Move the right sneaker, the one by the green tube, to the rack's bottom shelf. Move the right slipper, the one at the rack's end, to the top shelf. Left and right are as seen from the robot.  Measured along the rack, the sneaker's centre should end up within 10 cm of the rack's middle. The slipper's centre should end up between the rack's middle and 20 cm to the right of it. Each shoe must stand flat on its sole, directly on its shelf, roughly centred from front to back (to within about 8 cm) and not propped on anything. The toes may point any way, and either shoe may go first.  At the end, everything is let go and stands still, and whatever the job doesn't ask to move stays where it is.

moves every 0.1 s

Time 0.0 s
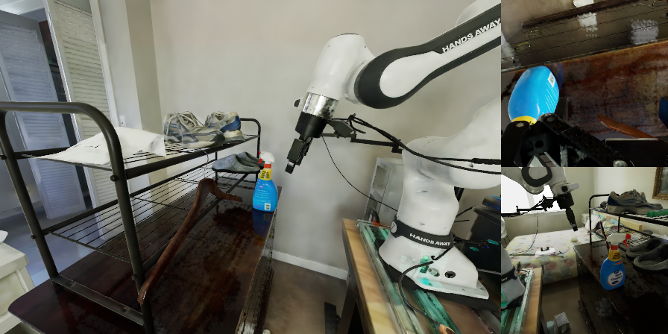C516 R531539378480597517450505414088e657446340

R487480504503504504500
R474460508506508508500
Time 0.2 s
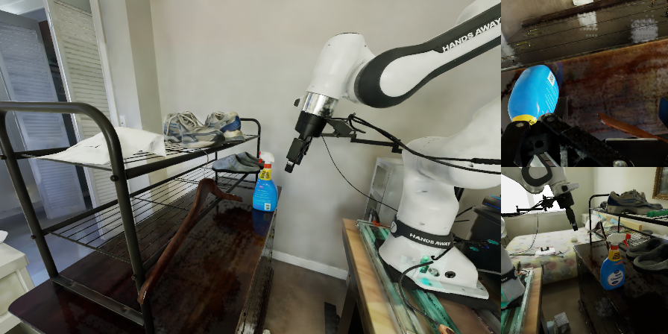C516 R530538378480596517449505414088e657446340

R462442512509511511500
R457432515510513512500
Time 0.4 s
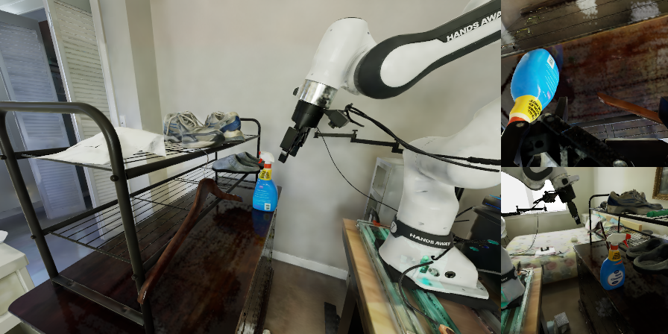C516 R524529379474594522444504417088e656446338

R456430517511514512500
R456431518511514512500
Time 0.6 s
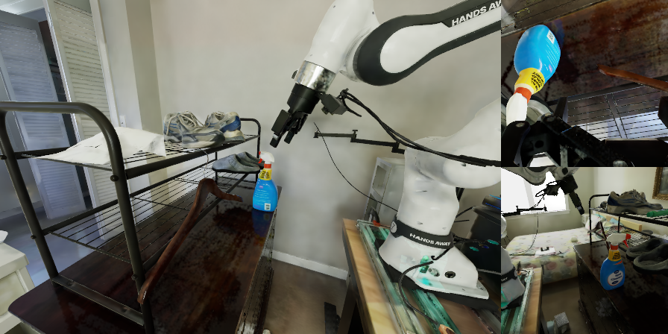C516 R517518381468590529439504421088e654446336

R456433518510514511500
R455434517510514511500
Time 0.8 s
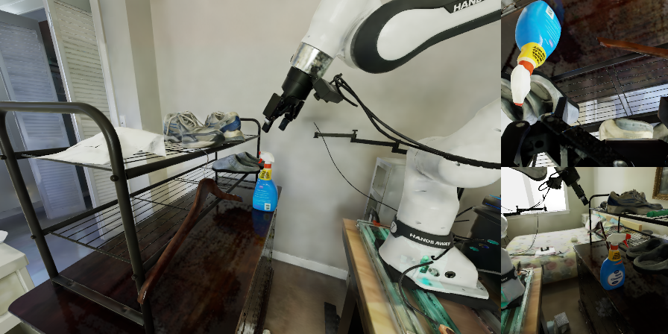C516 R511507383464586536434504425088e651446333

R454434517510513511500
R453434517510513511500
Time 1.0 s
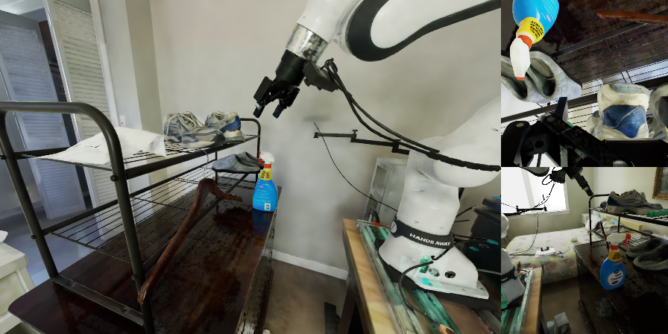C516 R505498385461582543429503429088e647445332

R453433517510512512500
R453433517509512512500
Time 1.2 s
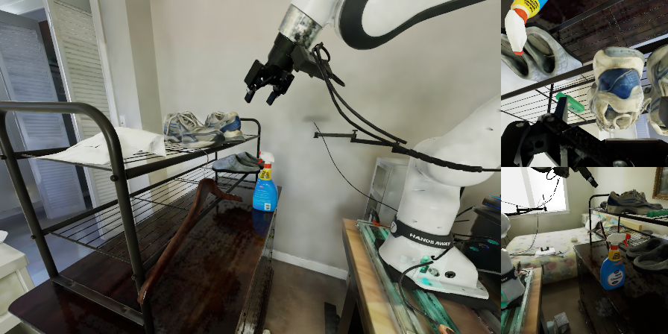C516 R498488387458576549426502433088e643444330

R466453514506509508500
R478473510503506504500
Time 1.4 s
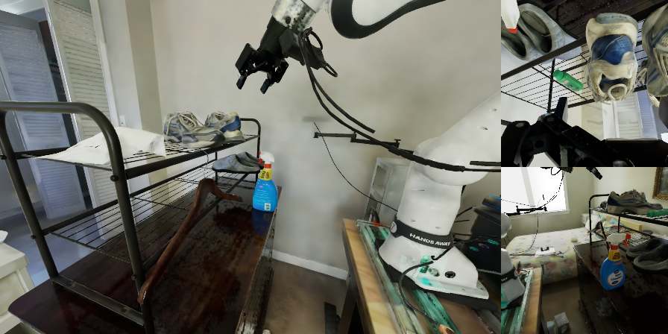C516 R493480388456573553423500436088e639443330

R490489507501504501500
R496496505501503500500
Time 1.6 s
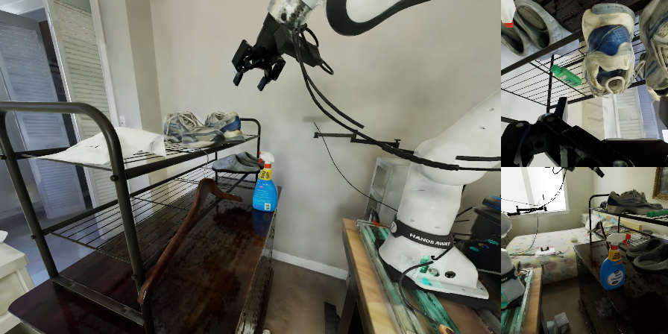C516 R491479389455572553423499437088e637443331

R499497504501503499500
R500497503501503499500
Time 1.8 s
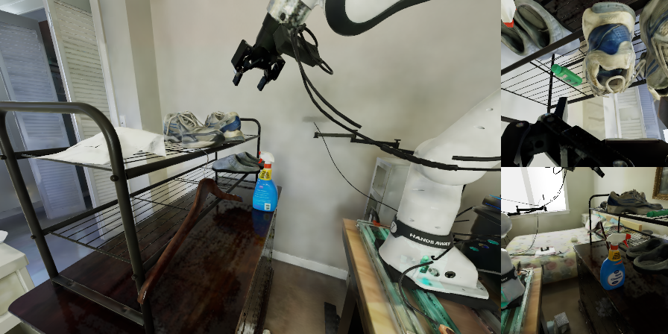C516 R491479389456572554422499437088e637443331

R500498503
R500499502
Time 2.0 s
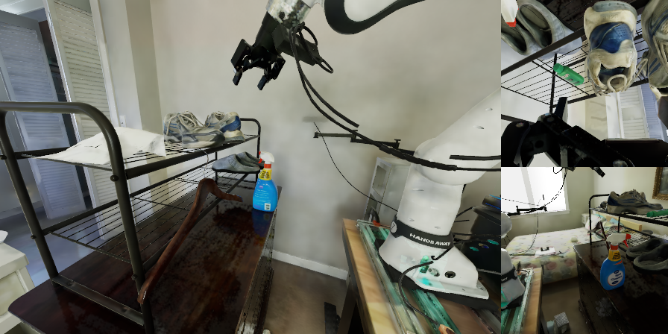C516 R491478389457572554421500438088e637443331

hold
hold
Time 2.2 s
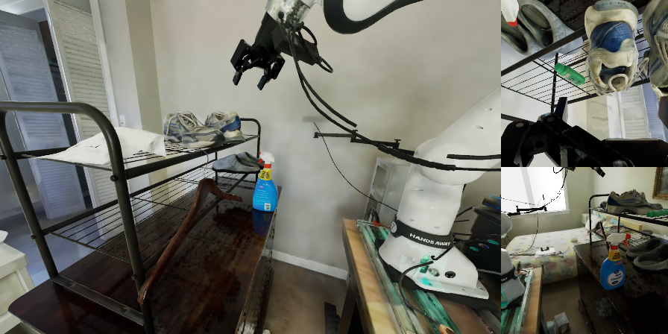C516 R491478389457572555421500439088e636443331

hold
hold
hold
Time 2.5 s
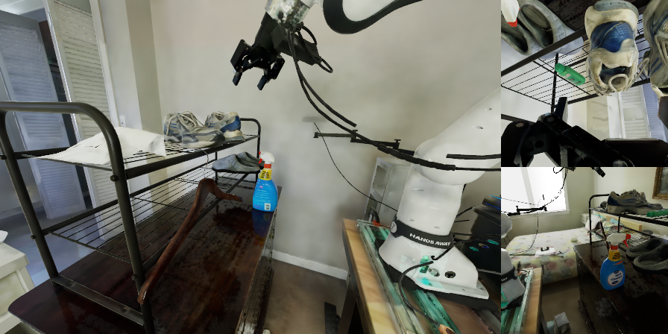C516 R491478389458572555421500439088e636442331

R493507510500500500460
R485515521500500500460
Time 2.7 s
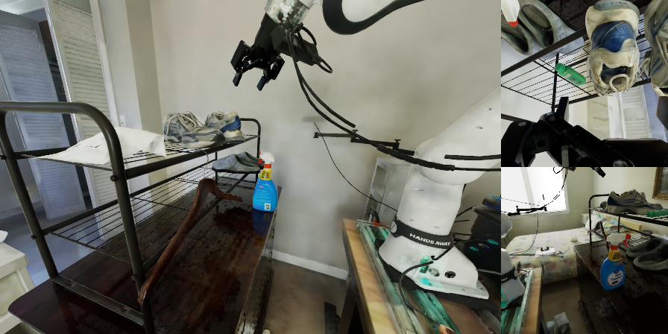C516 R491479391458572555421501439081e635442331

R477521530500500500460
R478517524500499501460
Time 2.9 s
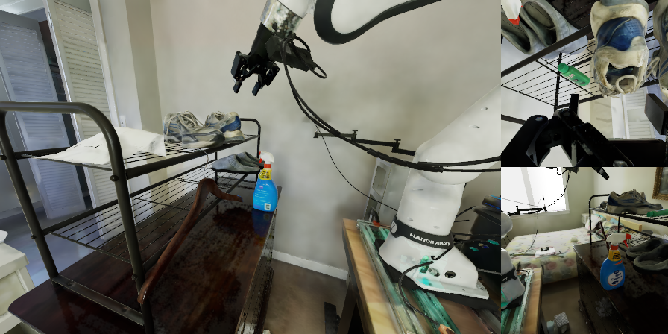C516 R489482395459572556420502440063e632441333

R475519524499499502467
R474519524499499502476
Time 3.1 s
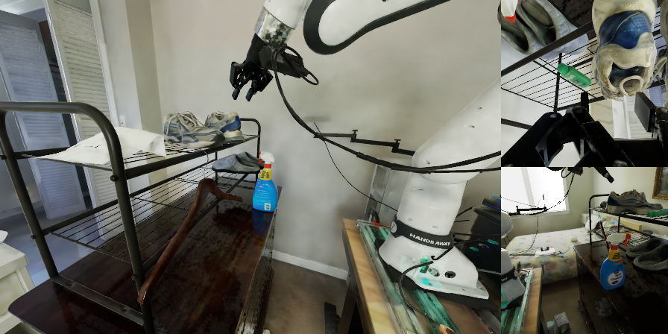C516 R487484398460573556420502440050e630441334

R472521527500499502485
R473528526500498502493
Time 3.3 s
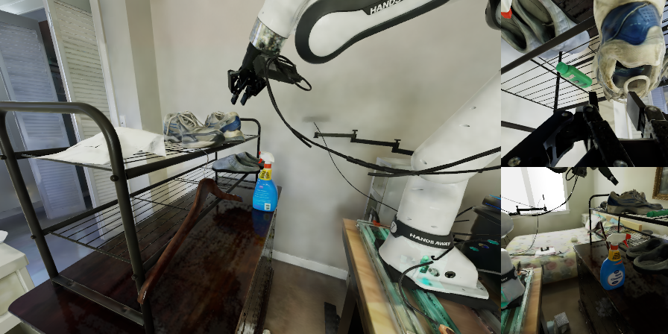C516 R484487402460572556420502440034e626440337

R474535523
R479533517
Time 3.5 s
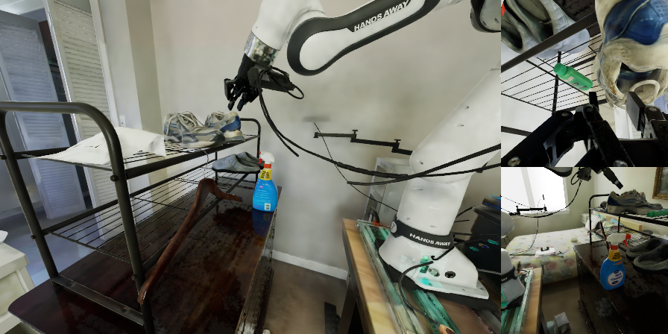C516 R480493408460572556420502440034e621439341

R485529509
R490525503
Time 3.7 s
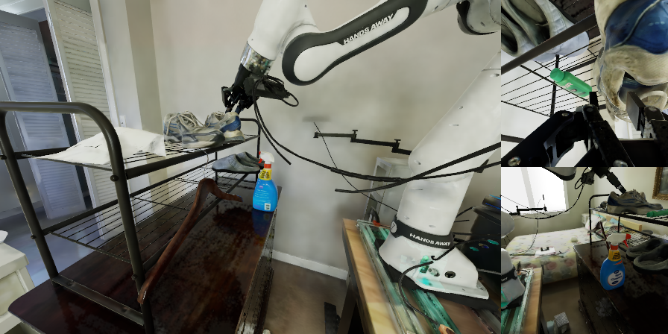C516 R478498410460573556420501440034e618438344

R494517499
R497513497
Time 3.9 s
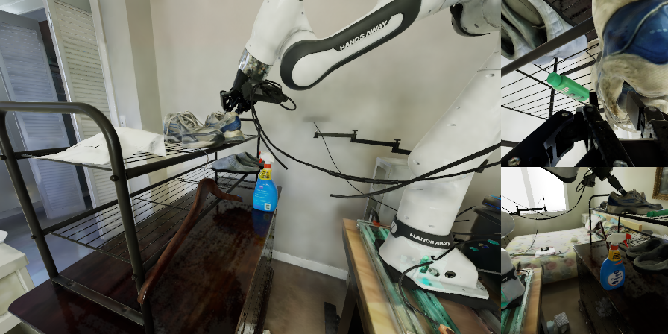C516 R477500410459573555420501440034e617438345

R499508497
R500505497
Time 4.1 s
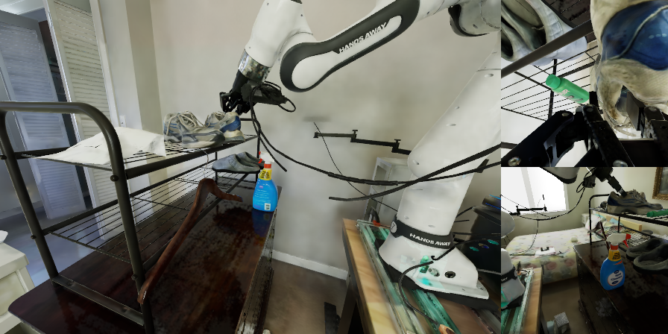C516 R477501410459573555420501440034e617438345

R501503498500499502467
R501503498500499502467
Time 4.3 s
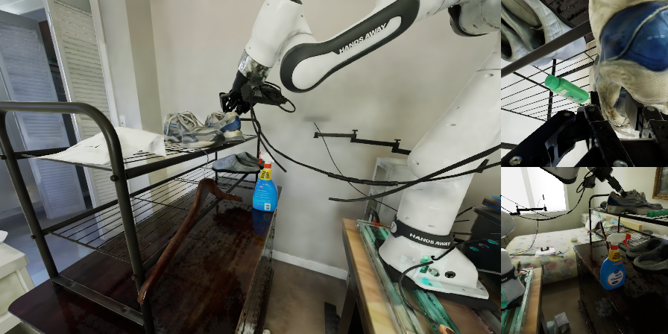C516 R476501410459573555420501440027e617438345

R502503498500499501469
R502501499500500501478
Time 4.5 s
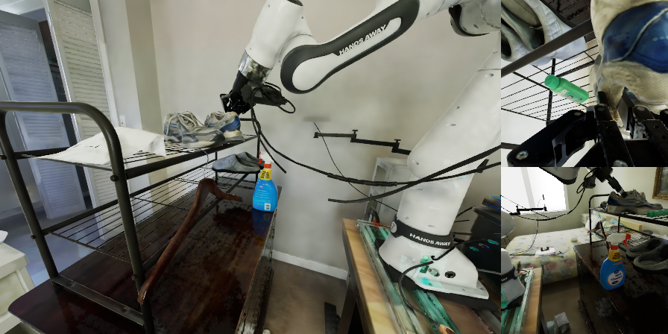C516 R476501410458572555420500439017e617438345

R502502497500500500484
R502502497500500500484
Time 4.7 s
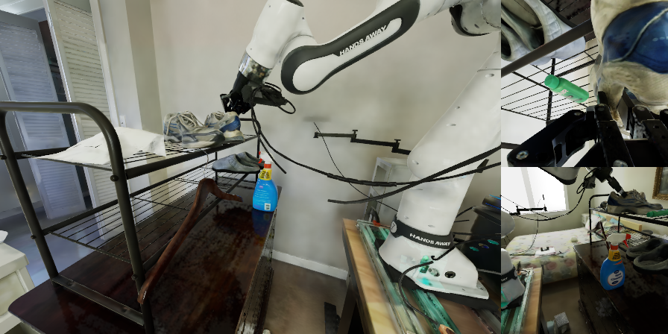C516 R476501410458572555420500439016e617438345

R501502497500500500484
R501502497
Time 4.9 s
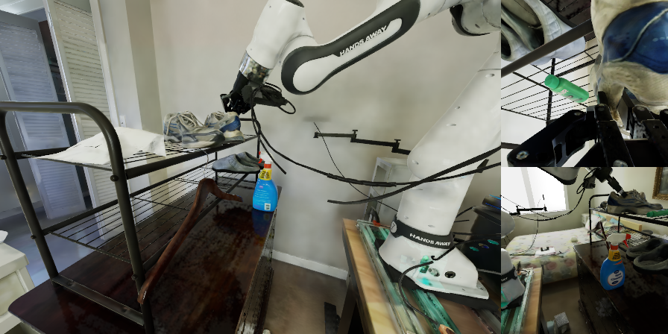C516 R476501410458572555420500439016e617438345

R501502497
R501502497
R501502497
R502494497
R504487497
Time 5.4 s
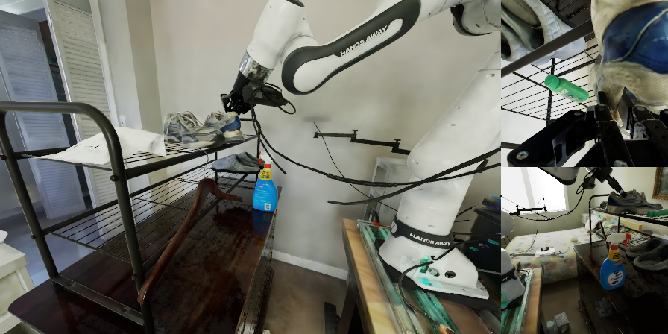C516 R477501410457572555421500439016e617438344

R517475497
R531464498
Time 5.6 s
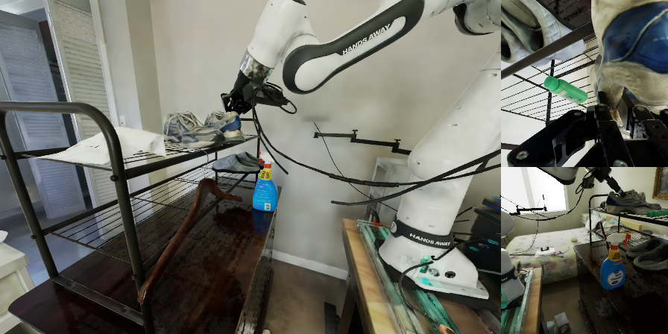C516 R478501408458572555420499439016e619439343

R529464501
R522468504
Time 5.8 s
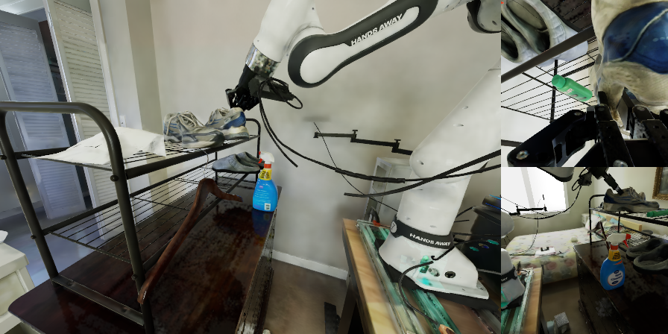C516 R482497408458572555420499440016e622439341

R513476505
R507484505
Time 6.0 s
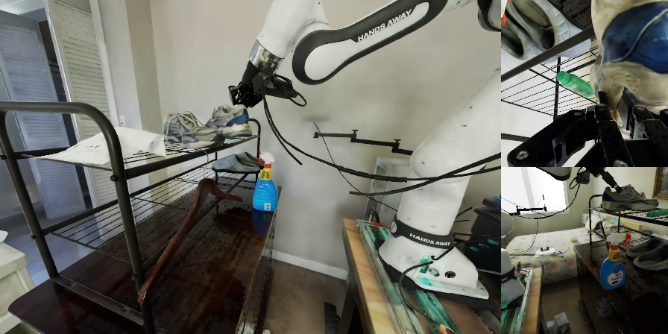C516 R483496407458572556420500440016e624439339

R504486506
R502486507
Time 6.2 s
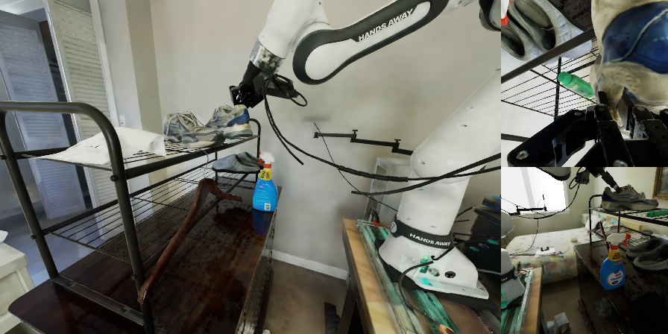C516 R484496408458572555420499440016e625439338

R501486506
R500488503
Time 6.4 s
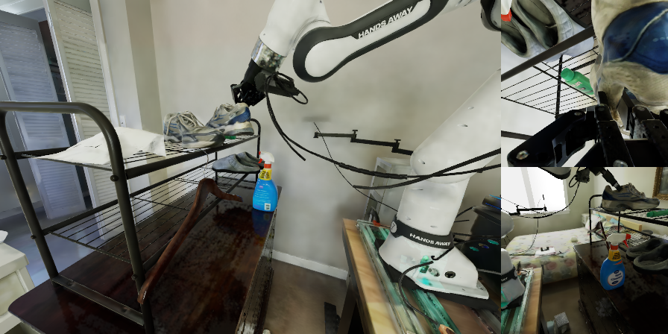C516 R485494409458572555420500440016e625439338

R498492500
R498496499
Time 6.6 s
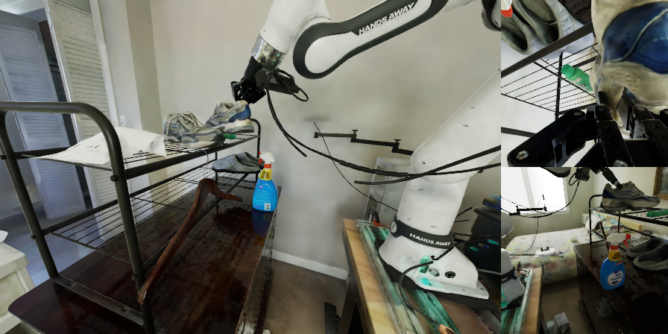C516 R485492409458572555420500439016e625439338

R498500499
R498502500
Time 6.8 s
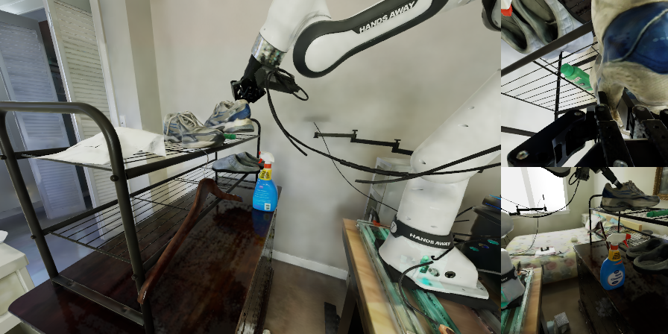C516 R485492409458572555420500439016e625439338

R499502501
R498502501
R498502501
R498502501
R498502501
hold
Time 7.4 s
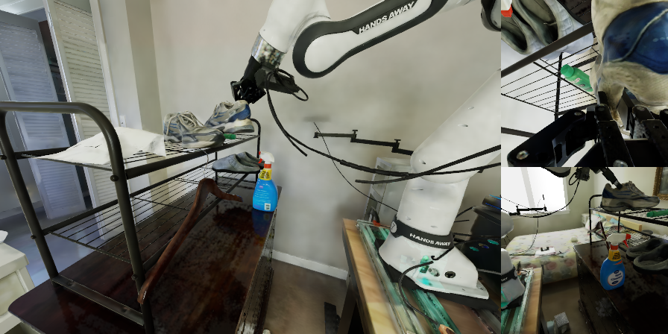C516 R485492409458572555420500439016e625439338

hold
hold
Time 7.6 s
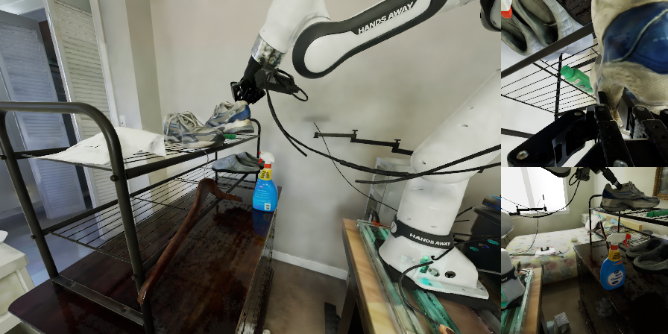C516 R484493409458572555420500439016e625439339

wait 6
R514498495500496500490
R528497489500493501490
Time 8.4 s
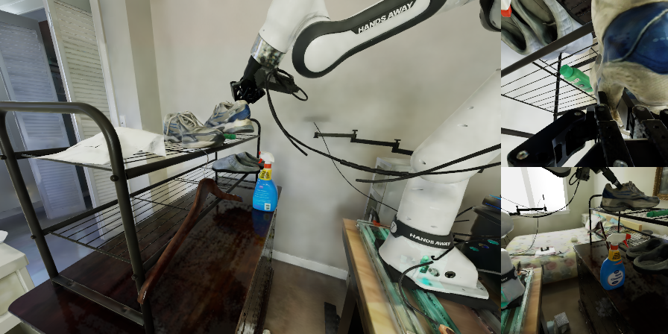C516 R484492409458572555421500439016e625439339

R541496484500490501490
R542496484501492501490
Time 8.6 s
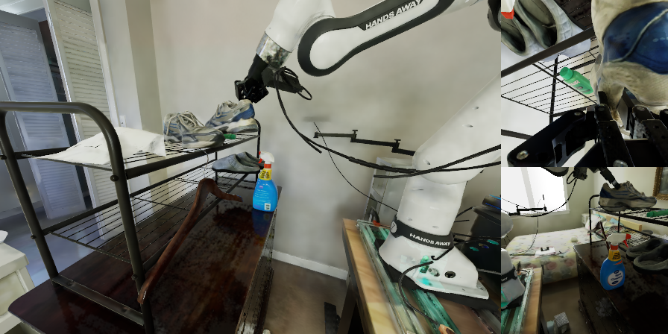C516 R488492407455573552424500435016e630440337

R548497482501492502490
R551498480501490502490
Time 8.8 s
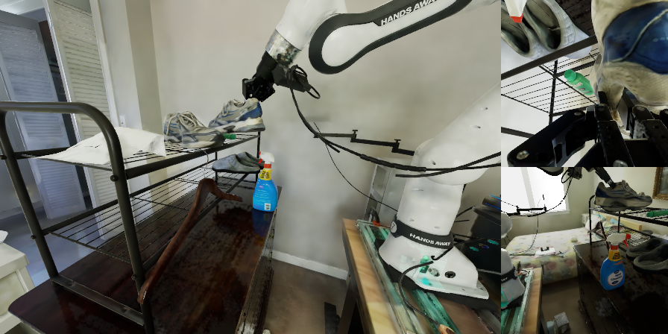C516 R493491405454573551427501432016e636441335

R555500479500489502490
R547501483500491502490
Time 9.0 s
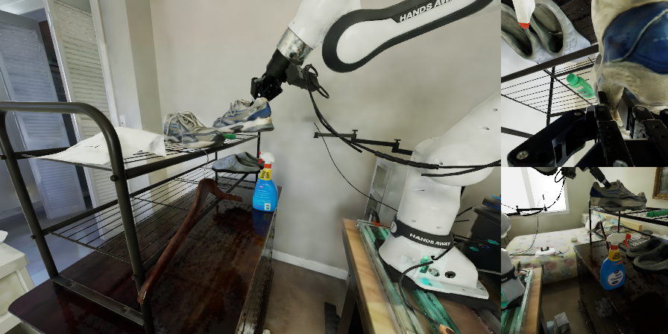C516 R500490403451573548430501429016e643443333

R548503483499490502490
R549506482499489502490
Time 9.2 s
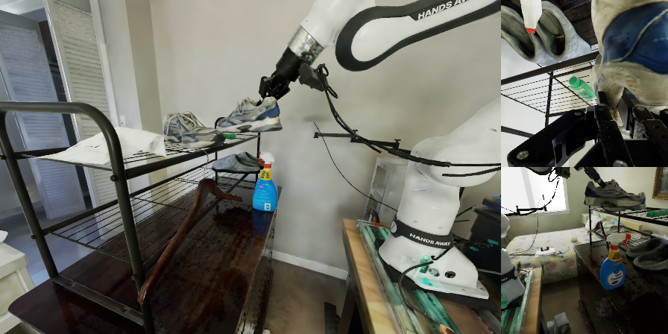C516 R504490401450572547432501427016e649445332

R553508481499487501490
R545507483499489501490
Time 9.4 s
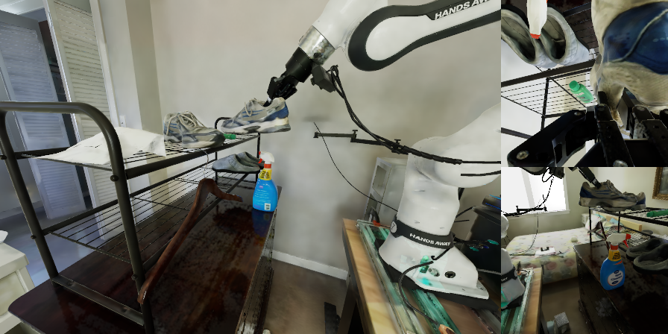C516 R511490399447572544437501422016e657449332

R547511482498489501490
R548515481497488500490
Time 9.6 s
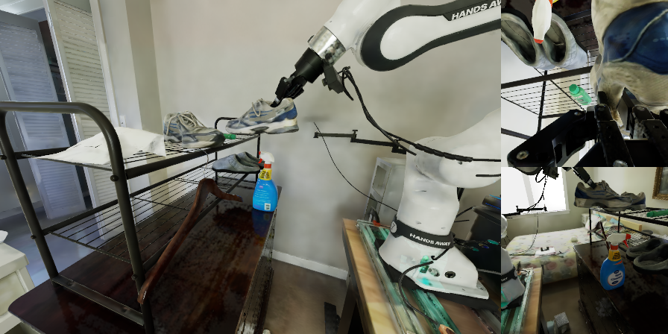C516 R515490398445572542440501420016e663451332

R552519480497486499490
R543517482497488500490
